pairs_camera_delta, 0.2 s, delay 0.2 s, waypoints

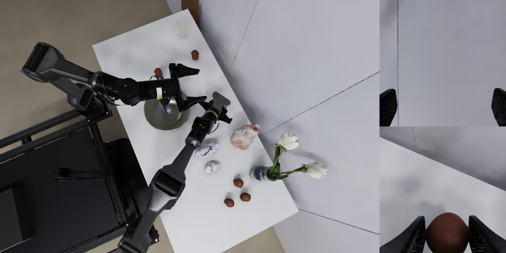R 142 -97 918, 42 -43 80, 81 57 -12, 39. L 28 -131 630, 95 -15 28, -23 -94 26, 88. Camera 953, 0 -23 -97

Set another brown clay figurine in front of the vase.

R: position x=-13 y=+28 z=-32 rotation rx=-1.4 ry=-3.2 rz=-0.2 grip=-39 | L: position x=+18 y=-18 z=+34 rotation rx=-12.5 ry=-0.8 rz=-1.1 grip=-26
